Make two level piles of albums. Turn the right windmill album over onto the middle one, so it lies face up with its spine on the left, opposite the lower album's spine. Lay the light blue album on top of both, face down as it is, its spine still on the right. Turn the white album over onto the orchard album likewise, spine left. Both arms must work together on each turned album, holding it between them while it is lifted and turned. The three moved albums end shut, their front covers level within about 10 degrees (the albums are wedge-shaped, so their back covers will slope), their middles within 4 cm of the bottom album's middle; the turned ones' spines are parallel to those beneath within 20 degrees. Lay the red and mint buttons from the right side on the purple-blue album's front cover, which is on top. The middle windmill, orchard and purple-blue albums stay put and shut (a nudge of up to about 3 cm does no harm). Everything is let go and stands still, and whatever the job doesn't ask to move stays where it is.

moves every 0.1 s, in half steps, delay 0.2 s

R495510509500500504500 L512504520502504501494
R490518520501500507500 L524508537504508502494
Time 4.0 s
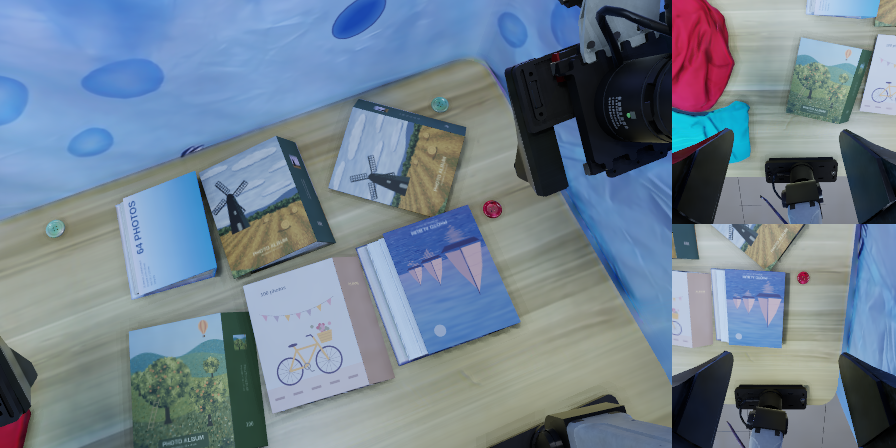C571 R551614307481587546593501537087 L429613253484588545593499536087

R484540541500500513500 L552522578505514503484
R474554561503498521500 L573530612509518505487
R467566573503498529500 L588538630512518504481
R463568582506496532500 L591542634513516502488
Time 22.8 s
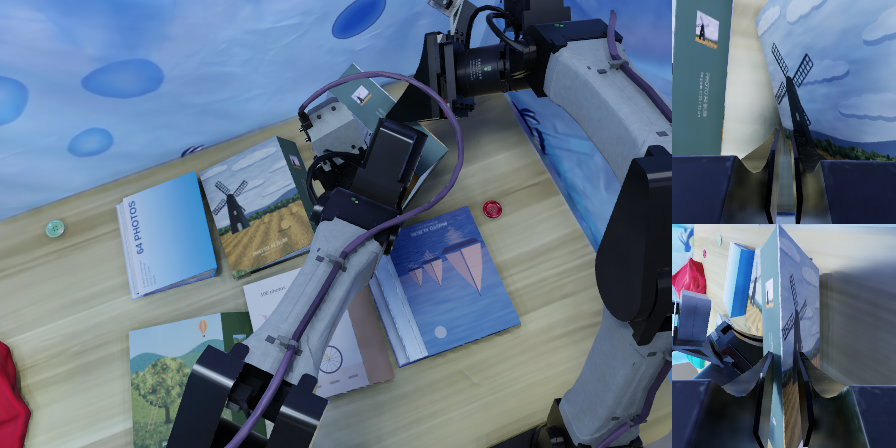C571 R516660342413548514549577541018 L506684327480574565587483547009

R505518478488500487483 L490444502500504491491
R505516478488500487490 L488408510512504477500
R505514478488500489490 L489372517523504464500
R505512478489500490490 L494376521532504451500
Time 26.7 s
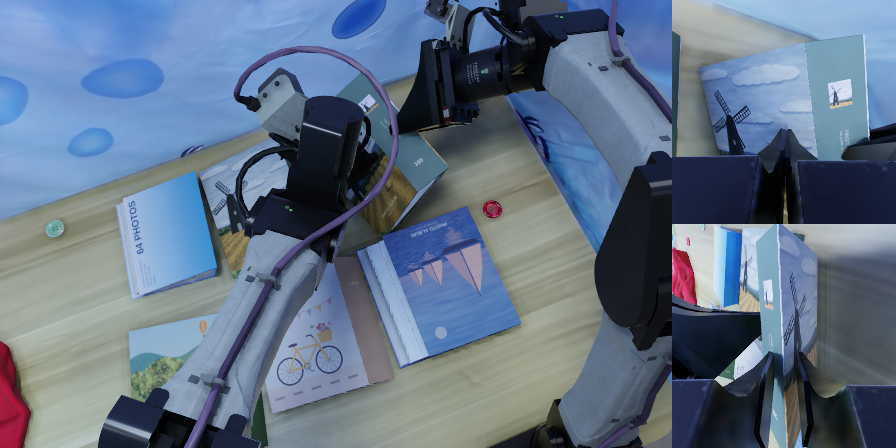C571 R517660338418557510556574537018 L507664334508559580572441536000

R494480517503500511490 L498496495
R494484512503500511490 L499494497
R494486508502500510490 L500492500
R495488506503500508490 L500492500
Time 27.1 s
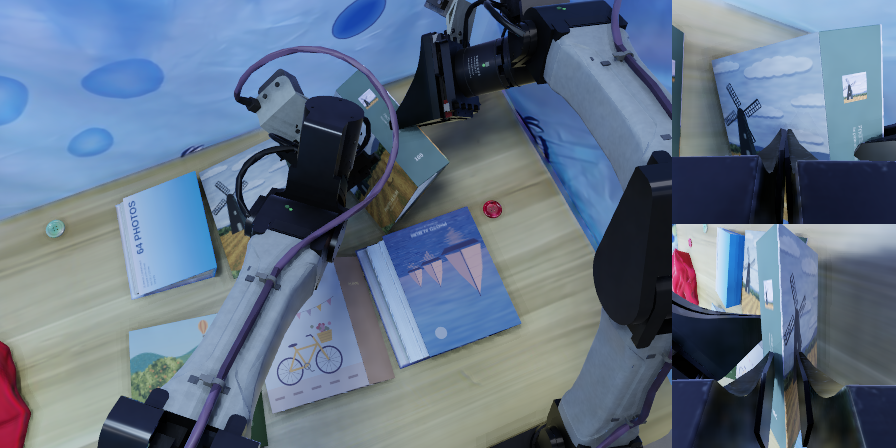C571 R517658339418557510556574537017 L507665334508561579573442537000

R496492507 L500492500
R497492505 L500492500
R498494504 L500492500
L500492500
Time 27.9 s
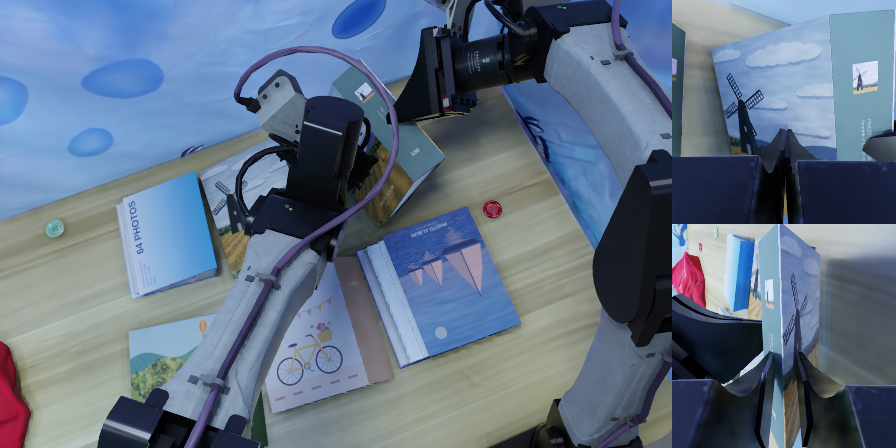C571 R516657340416553511553576538017 L507665334507561579573443538000

L500492500
L500492500
L500494500
L500494500
L500494500
L500494500
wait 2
R501504498
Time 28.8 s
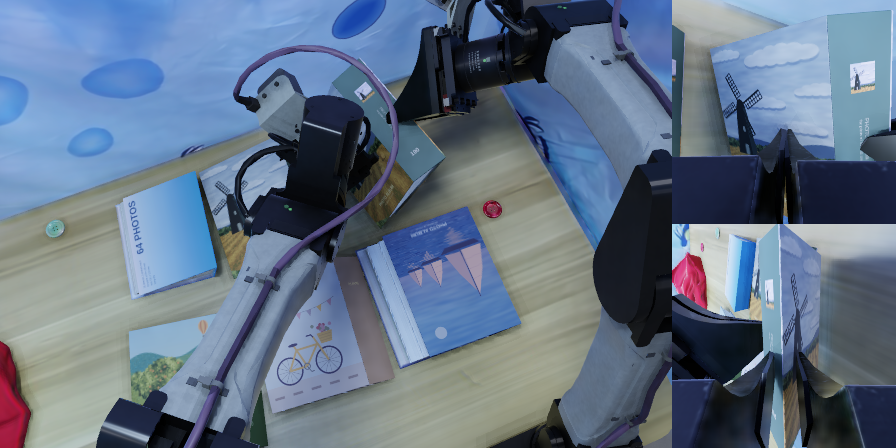C571 R516656340416552511552576538017 L507664334508561579573442537000

R501504498
R501504498
R500504500499500497490 L503506508
R499502502500502496490 L504508518
R492480498503502490490 L503492517501502498500
R485460495505504485490 L500476513504502497500
R473444486510506480490 L486476502504504493500
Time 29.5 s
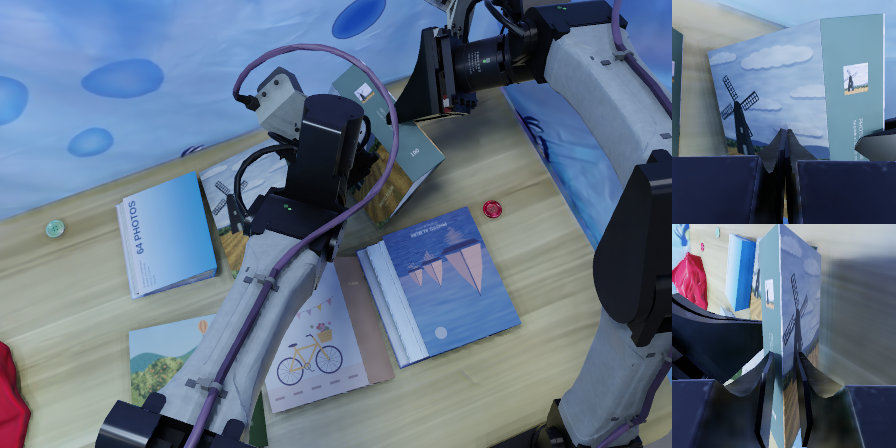C571 R516657339416553511553576537017 L507662334508560580572441536000

R459424479517508480490 L471472492507506490500
R444408469523510478490 L455460484513508484500
R433402464523512478490 L447454480519512480500
R422410460522514475490 L439458478521514477500
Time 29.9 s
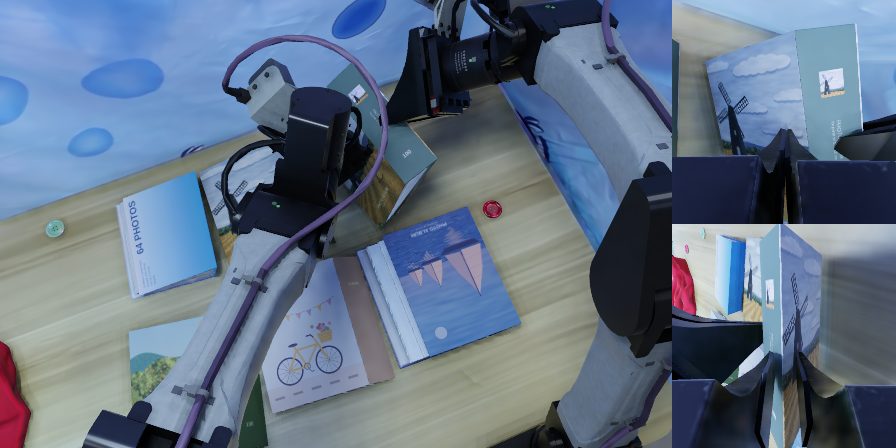C571 R511653338422561515562569538017 L503657334512557581570437534000

R414422463522518475490 L435464478523518473500
R404436464523520473490 L429474477523520472500
R397440468525522472490 L428476479529520470500
R403446475527524473490 L436480481531520471500
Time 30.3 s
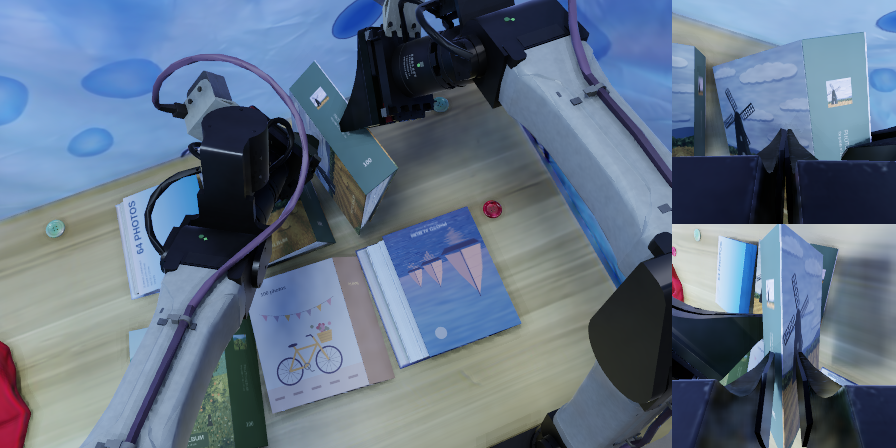C571 R500646331431569521570558541017 L491653329519550584564429528000

R409454480529524474490 L444484483531522471500
R428470492525524477490 L463490485530522473500
R441484501523524481490 L477496488528522472500
R458506512519522480490 L492508489522520475500
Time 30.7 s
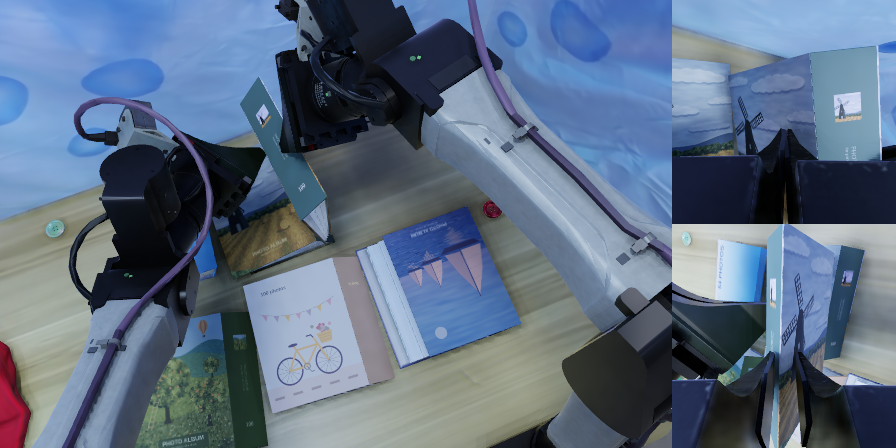C571 R482642322444576531580541543016 L473652325528537589553417517000

R470522519516522481490 L499522493515520479500
R480530521515518483490 L507538495511518483500
R483532520516512486490 L507550495506514488500
R477518518510510503521 L507544495502512492500
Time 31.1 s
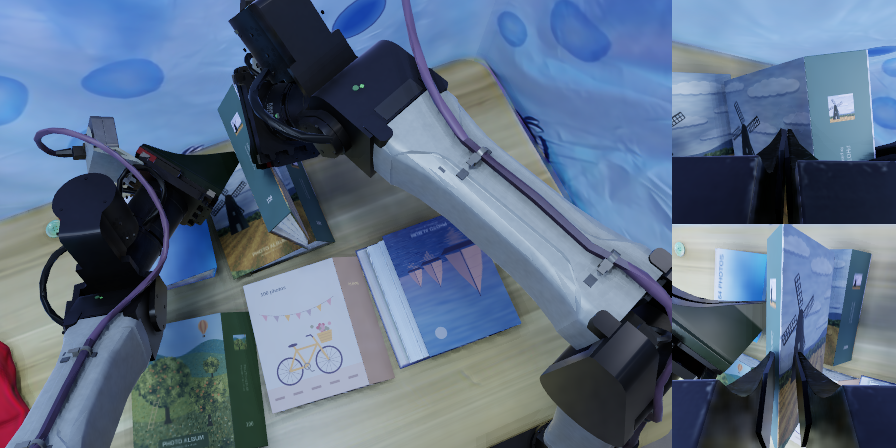C571 R477643321451579537585534540016 L469652324534527590547412508000

R470510514503508517521 L505540494498512495500
R450502506493508539540 L502538492497512496500
R437492497487506552530 L494548490493510496500
R429486490482506565540 L488552487491510495500
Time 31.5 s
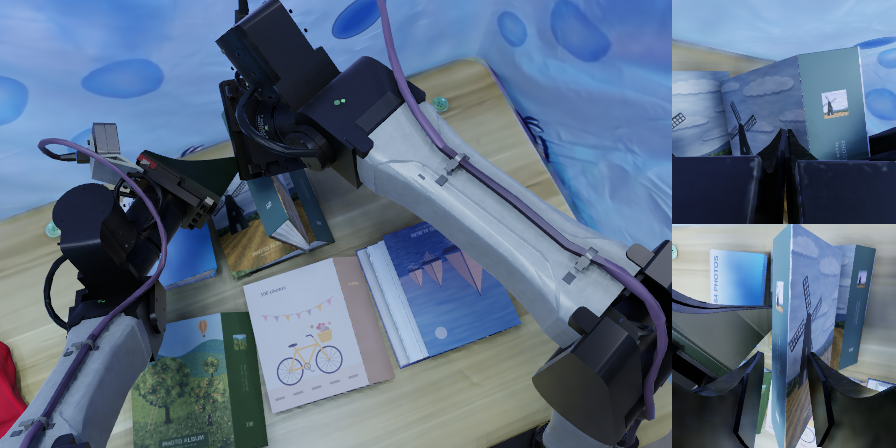C571 R474648320451579537586536537040 L469654323538523590546411504000

R420474489481506576525 L483556485490512497500
R431478494483506577513 L483556480490514497500
R441482501485504573500 L487558478488516496500
R445492501492502559500 L494560477487518495500
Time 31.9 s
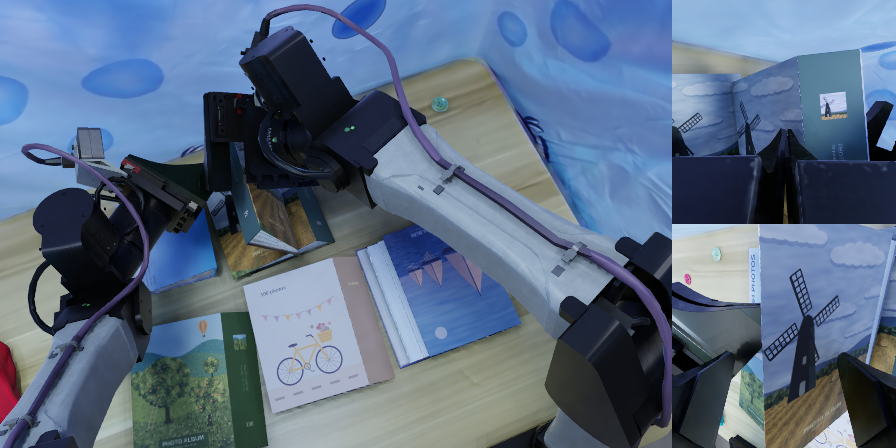C571 R466653316431567528572565524085 L462656322537523590546411504000

R449502503498502544500 L503560472486522493500
R448510500505500530500 L507564470486526493500
R448522500507500517500 L509568469485528490500
R453532503510502512500 L514576473481528493500
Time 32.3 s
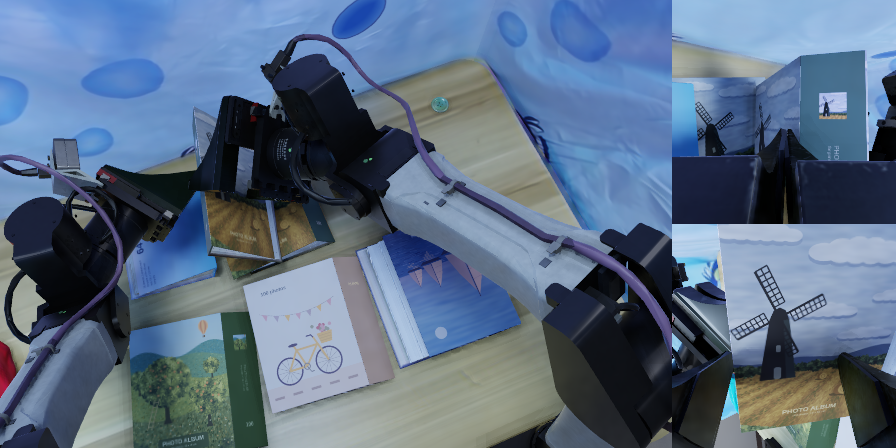C571 R462655315418552525556581517085 L456659320537526589547412506000

R461538502510502507500 L520580479479528496500
R478542507509504505500 L534580486474530502500
R490548511507504499500 L543582491470532510500
R503558515505504498500 L546580490462530517500
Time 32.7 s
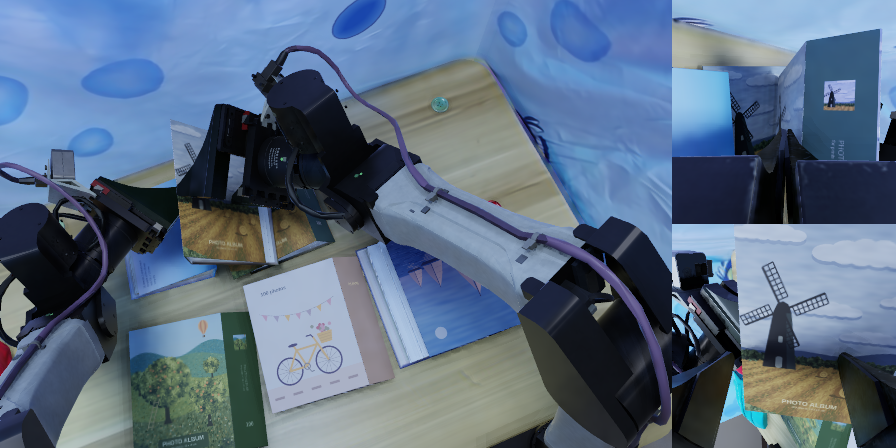C571 R458656314415546524551584519085 L452666318541532586549413509000

R514568521505506496500 L548580486456530520500
R528578525504506493500 L549574483452526523500
R536588527503506490500 L548572480452522523500
R538594526500506487500 L544570475456518516500
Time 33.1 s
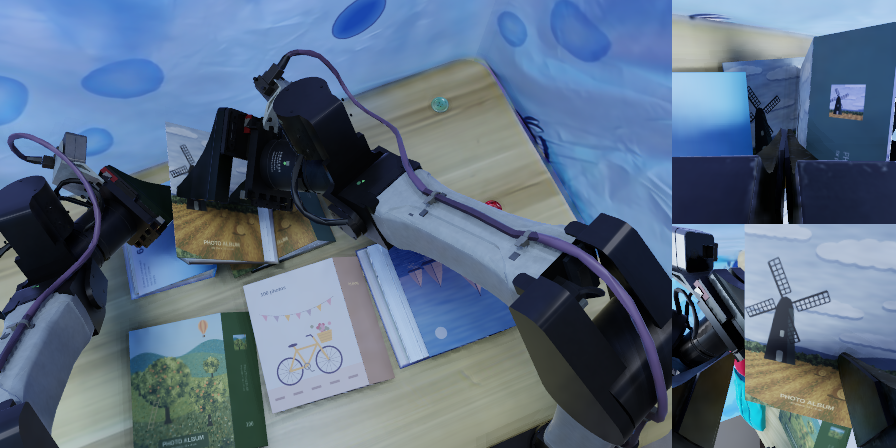C571 R458657314413542525547585521085 L452669319543544579559420512000

R539596524501506485500 L537570472459516510500
R535586520499506484500 L537568472465514502500
R531574518501506485500 L540566475471512496500
R527558518503506486500 L541560476477510493500
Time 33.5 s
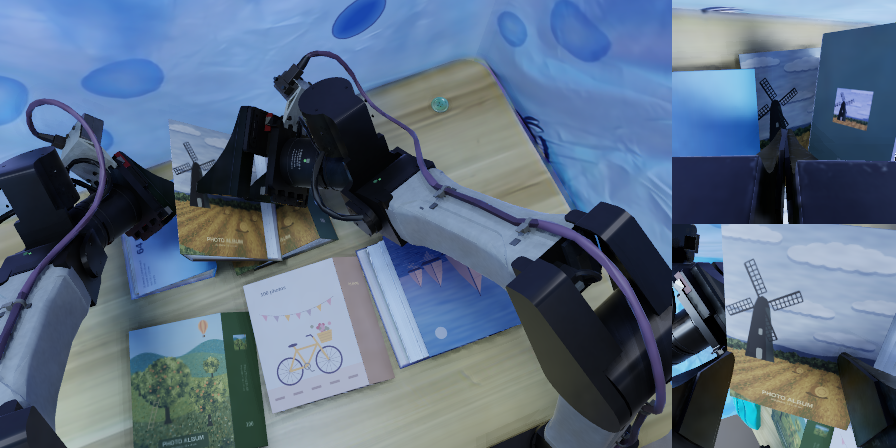C571 R463662317412541525546586521085 L452671319539559571570431519000

R525546517503506486500 L542556479478510491500
R520532517505506487500 L530544477479510492500
R517518515504506488500 L518534473479510492500
R513498514504506488500 L500502469482508491500
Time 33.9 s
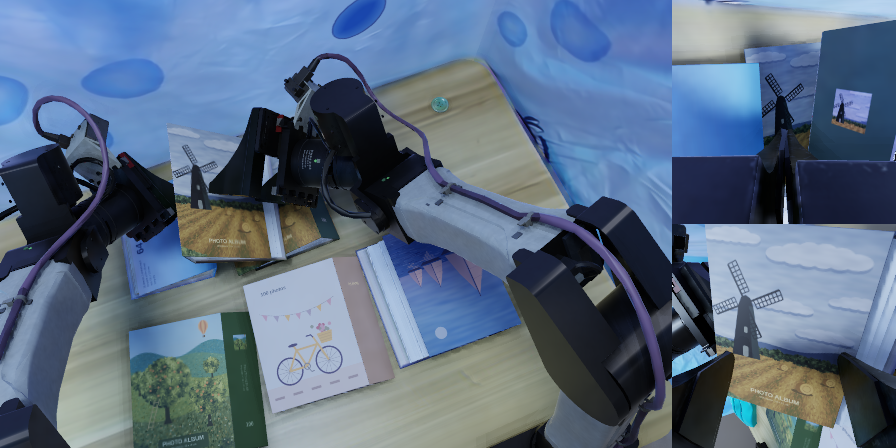C571 R466663317413542524547586520085 L453672318539561569571432520000

R512476513504506488500 L484468469487506491500
R509474513505506489500 L486470475491506491500
R507474517509506491500 L489476481493504492500
R503472521513506496500 L497484485496504494500
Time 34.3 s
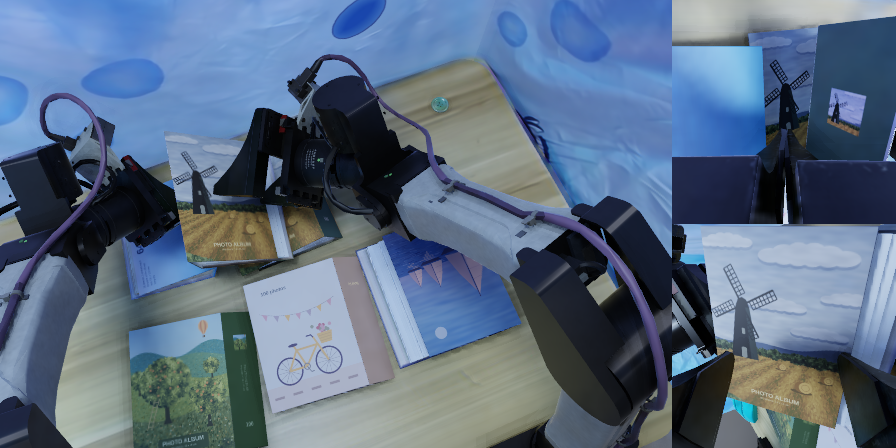C571 R467664316414547522550585516085 L453671315542565563571433522000

R501470525517506497500 L500482491499504493500
R500470527519506498500 L500480496501502494500
R500468527518506500500 L499480497501502494500
R498472526518506500500 L498482499503502495500
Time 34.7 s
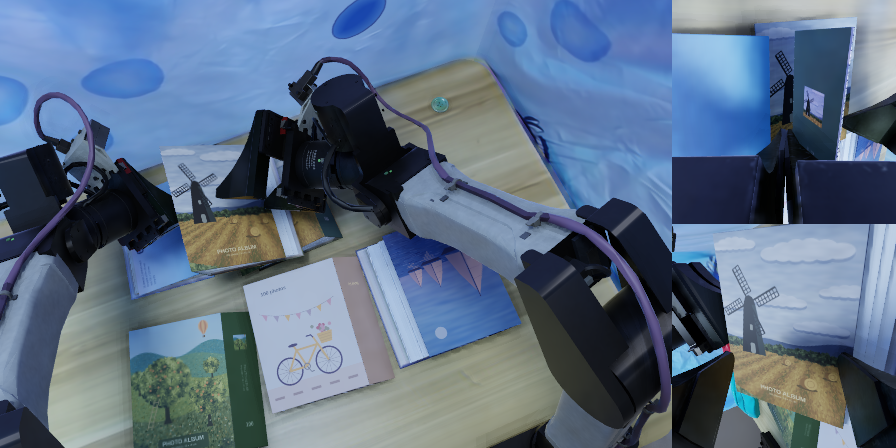C571 R468665316415548521552584515085 L452672313543566561570433524000

R500478522513506500500 L497486501
R501490516509506500500 L497490501
R502500510 L500494500
R500504504 L502494501
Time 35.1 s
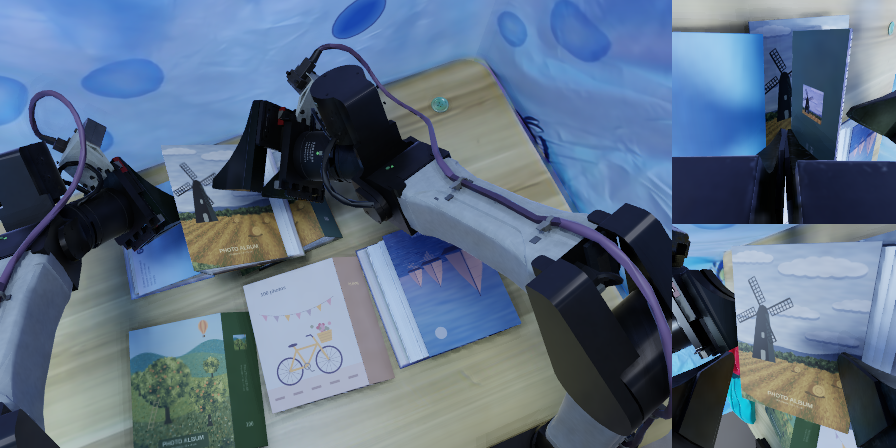C571 R467661318415547525552583520085 L452670313545565561569431523000

L499496502
L499496502
L500496500
L499496502
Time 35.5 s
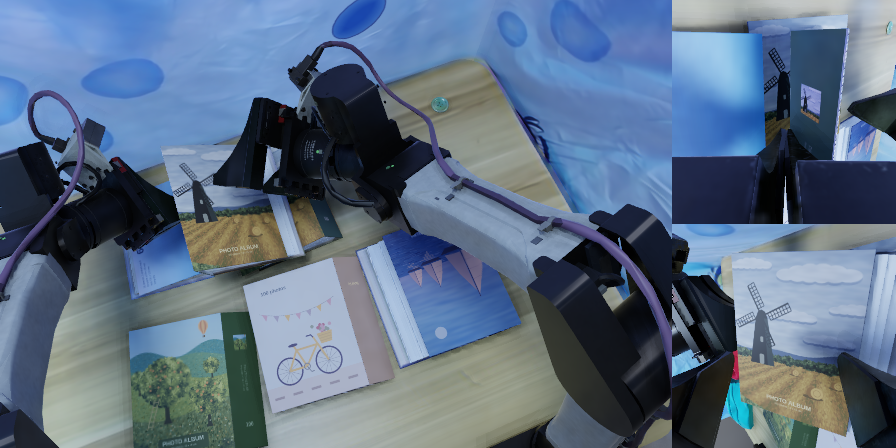C571 R468661319416547527553583520085 L452670313545565561569431523000

L499496502
R502504496
R502506496
R503506495
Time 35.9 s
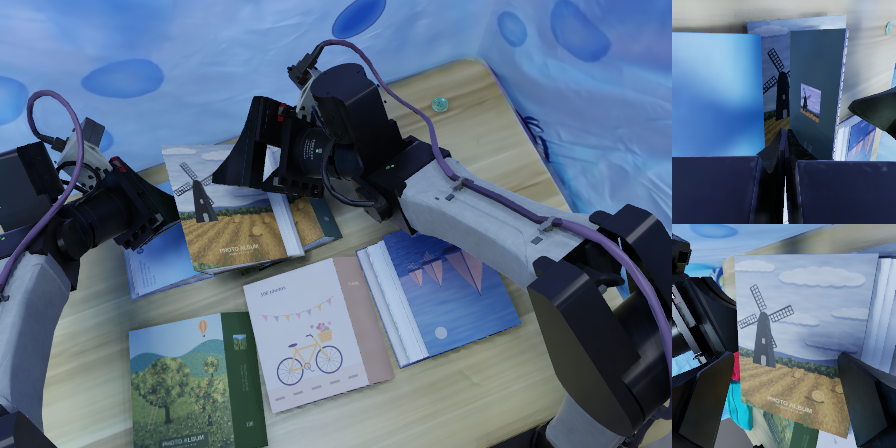C571 R467660320416546527552583521085 L452670313545565561569431522000

R503508495
R503508495
R502504496
hold
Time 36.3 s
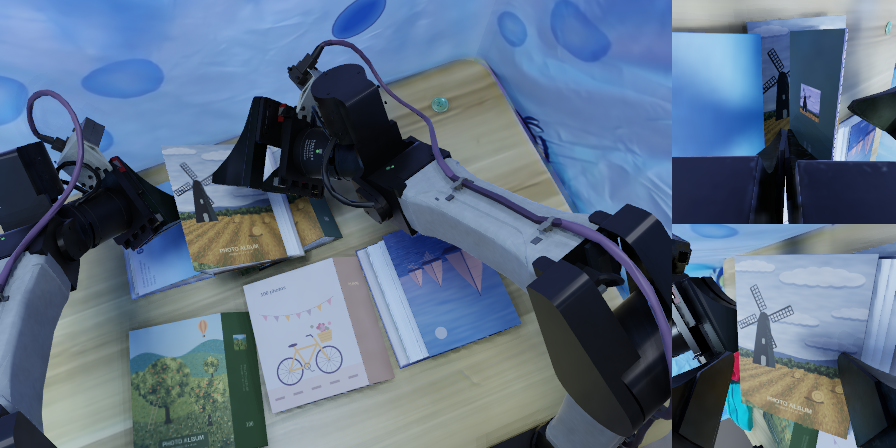C571 R468660320415546527552583521085 L452670313545565561569431522000

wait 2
R505500491503498490491
R509498482506496483491
R525498456516492461472
R540498435525488443477
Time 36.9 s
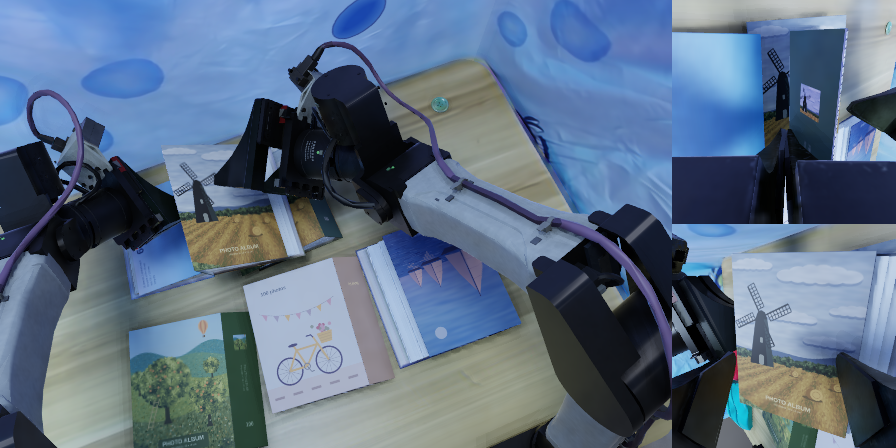C571 R468661319416548527554582521077 L452670313545565561569431522000

R549504417532480429466
R559514416536476420479
R557536432544478419472
R552556446548480419484
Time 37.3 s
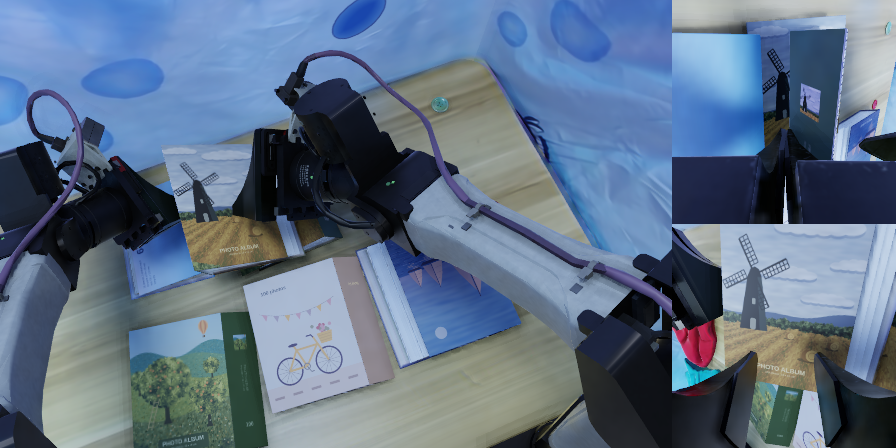C571 R473660307428564528569562536034 L452669313545565562569431522000

R551576452543484425485
R556588457535488431494
R559580472525494443500
R556566483516498455500
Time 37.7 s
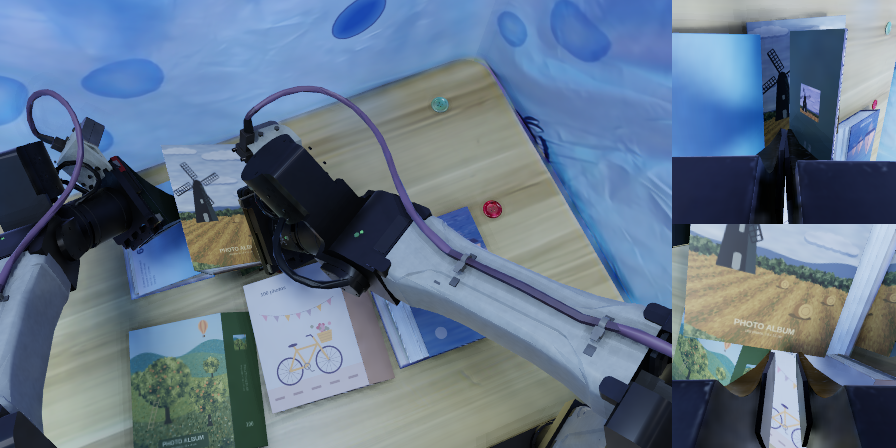C571 R475666297444576533578533554015 L452669313545565562569431522000

R538550501511502470500 L502506501504498497500
R527550509507502477500 L504512502507496495500
R517546511503500481500 L506522501513494488500
R512544513502498483500 L510536494514494482500
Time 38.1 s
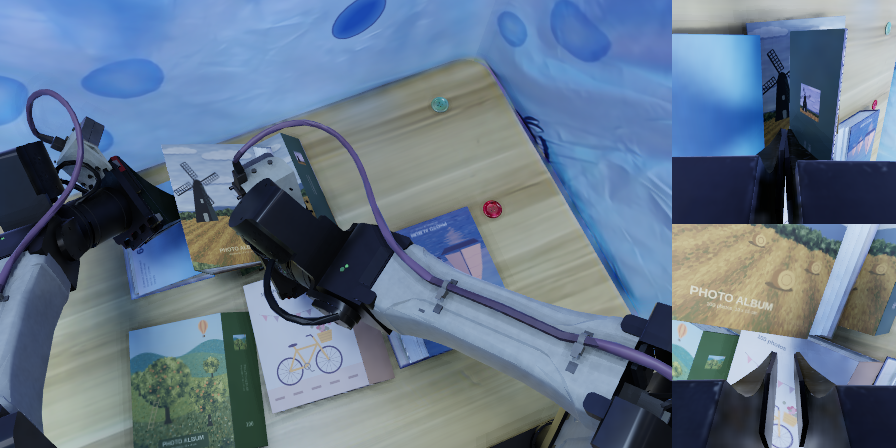C571 R481673295456581539581516557013 L452669314545564563569431521000

R509540513501498485500 L511544492517492475500
R506534514502498487500 L511540497522492471500
R510526521503500490500 L514528503524492470500
R517524524503500490500 L520520510524492470500
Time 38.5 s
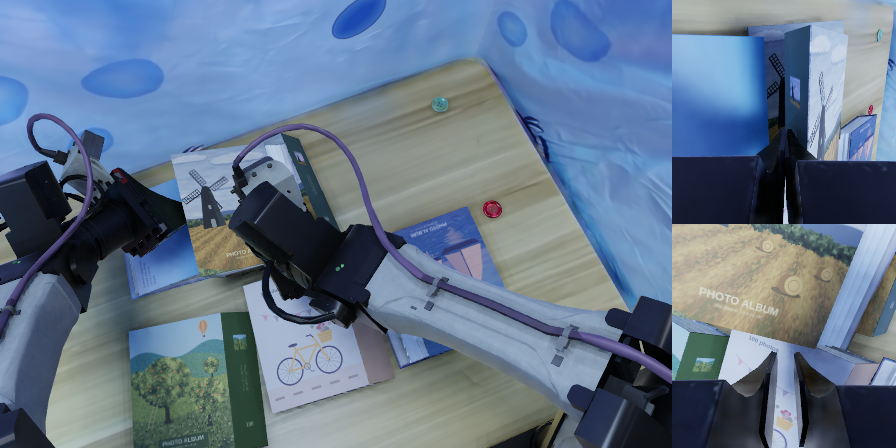C571 R481675295458582539581514558013 L453673313546557568564426518000

R526520529501500489500 L525520513519492476500
R533518528501500489500 L530530511513492480500
R537516524499498488500 L536538509504494484500
R541514521498496490500 L540548509495496488500
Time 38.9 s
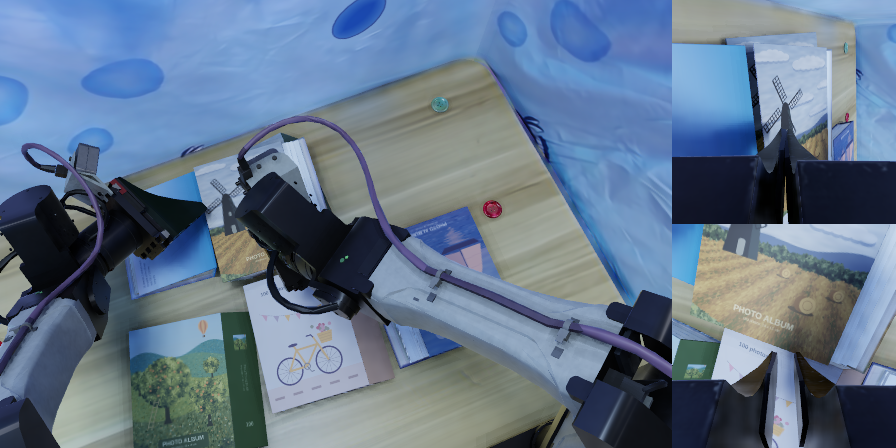C571 R483675299459582541581513557013 L455671315549541577555417509000

R538514513497496492500 L544558507489496490500
R538512508497494492500 L538568506486496493500
R527506500498494495500 L523572503483492494500
R523510494501494494500 L512574504482490495500
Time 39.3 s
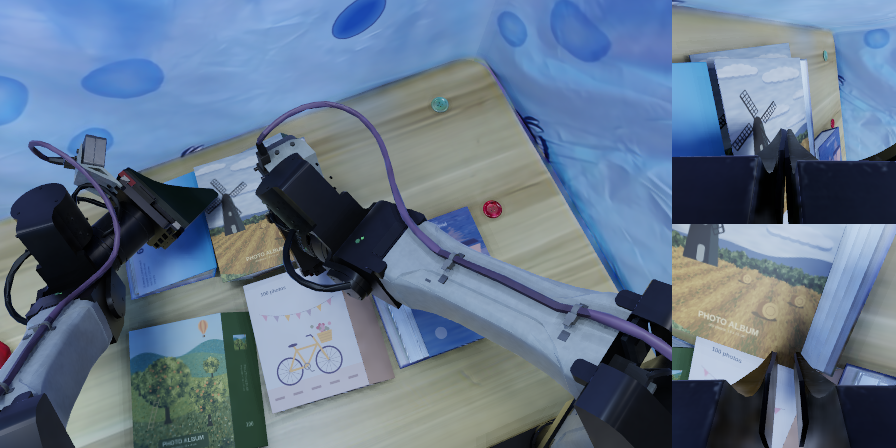C571 R489677303461583541582512556013 L461667318551533579552415502000

R515508492500496496500 L504572502482490495500
R511506492500496496500 L501572498483490498500
R507506495498496495500 L499570497483492498500
R507506495498496495500 L499568497485492499500
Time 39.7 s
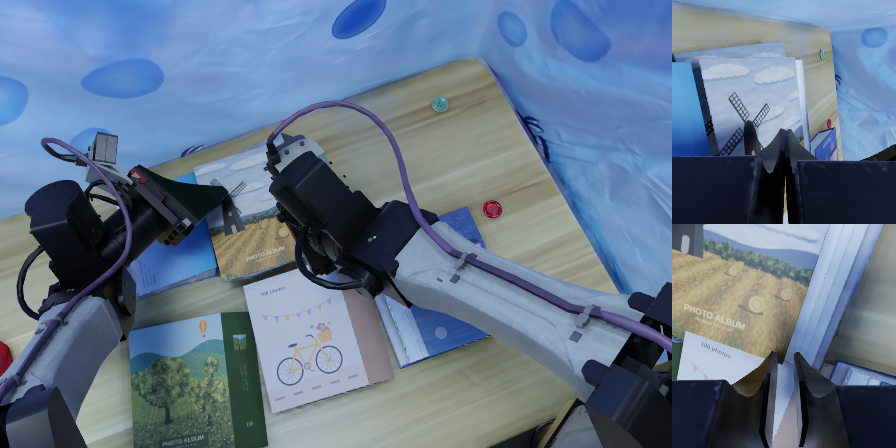C571 R491677303461583541582511556013 L462668319552533579551414503000

R507506495498496495500 L501568498485492499500
R507506495498496495500 L501568498485492499500
R507506495498496495500 L502562496486494497500
R507506495 L501542494490496497500
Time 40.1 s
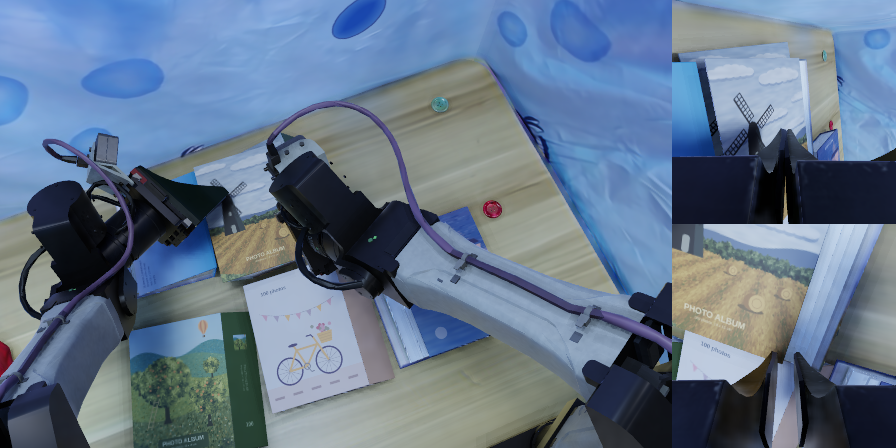C571 R491677303461583541582511557013 L462671319550535579551414505000

R506504496 L499522493494496499500
R506506496 L501510494
R506504496 L501510494
R506504496 L501510494
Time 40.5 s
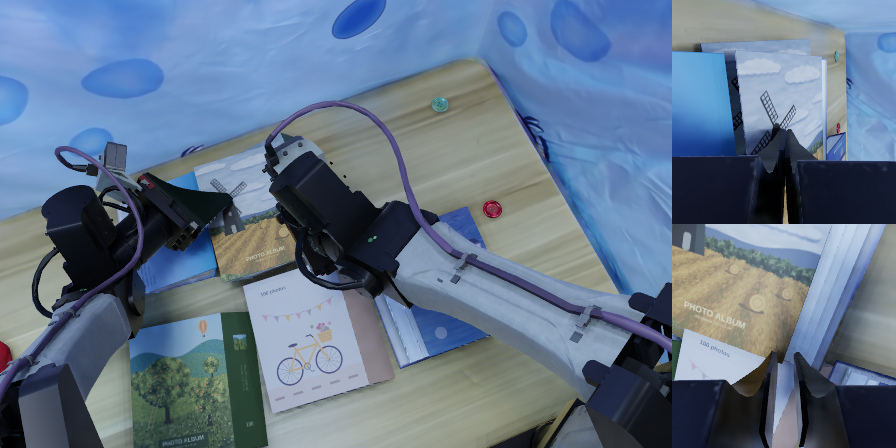C571 R491677303461583540581510558013 L462675319549537579550414509000

R506504496 L501510494
R505504496 L501510494
R504502497 L501510494
R504502497 L501508494
R504502497 L501508494
L501508494
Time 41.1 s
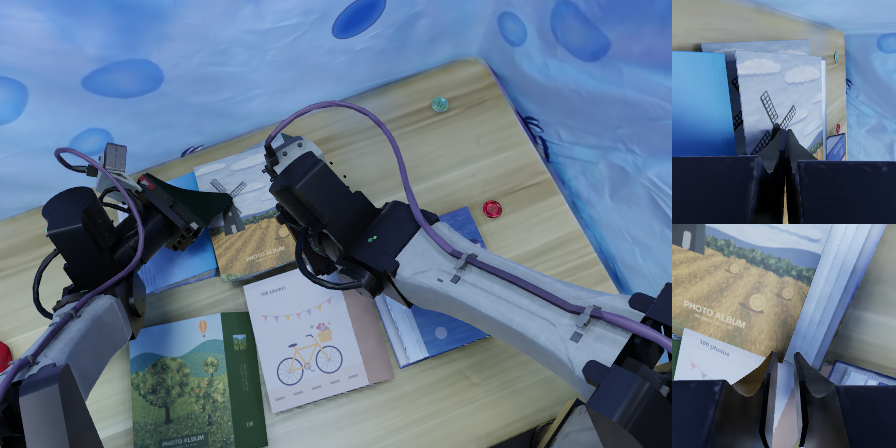C571 R491677303461583540581510558013 L462675319549537579550414509000

L501508494
L501508494
R489484508499502502500 L496484503
R480466517 L492458512496502503500
R489462539488506519500 L486438506494504512500
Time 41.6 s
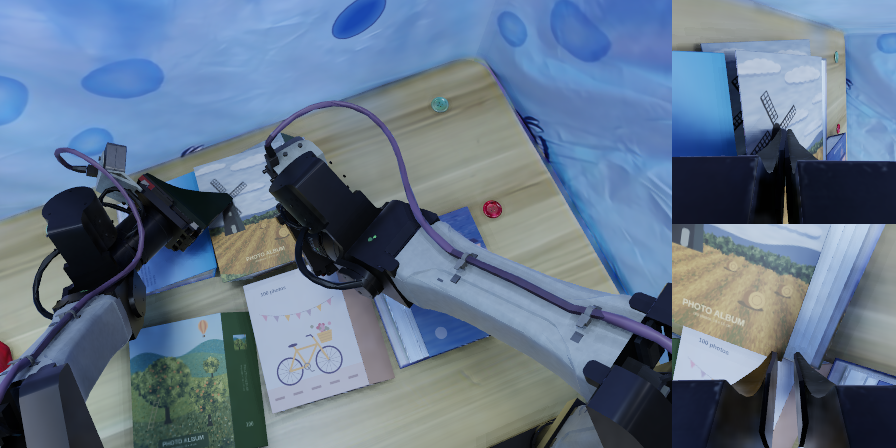C571 R492677302462584539581510558013 L462675319549537579550414509000

R497466563478512534500 L478422495494506521500
R529486575465516552495 L467418481493510539500
R544496576458516564495 L455410475496514552500
R528492573463512578500 L446428461497518563500
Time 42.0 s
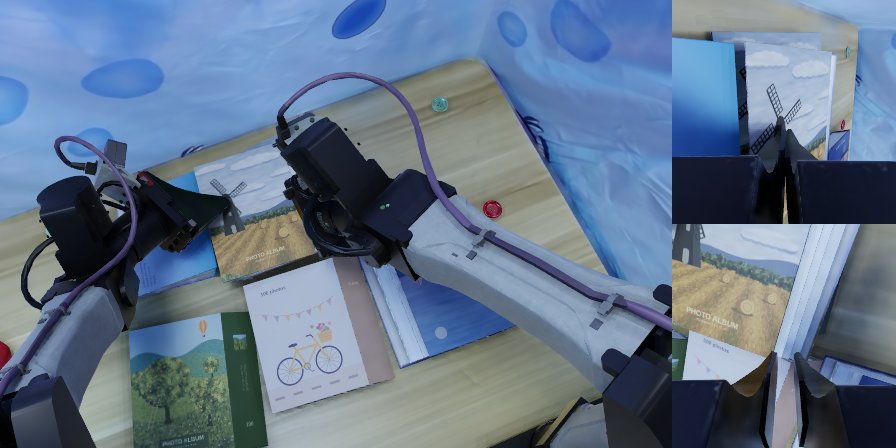C571 R496673310458584534584522550011 L461675316548550573556419519000

R510492568469508587500 L445454445493522571500
R483520559471504584500 L450472448493518562500
R468540558471504579500 L457476465497516550500
R459538544479500563494 L466460492506510532500
